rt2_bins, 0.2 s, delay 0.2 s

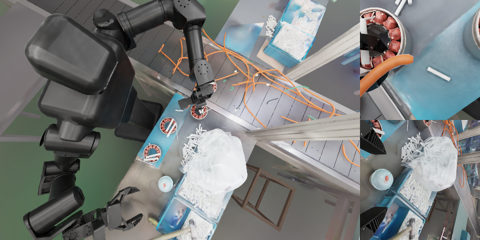R 267 -440 231, 77 31 -56, 38 -92 0, 94. L 430 98 39, 1 0 -100, -54 84 0, 29. Camera 371 -159 825, -4 18 -98, 98 21 0

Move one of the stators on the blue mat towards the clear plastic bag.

0 128 128 128 128 128 128 0 128 128 126 127 129 128 143
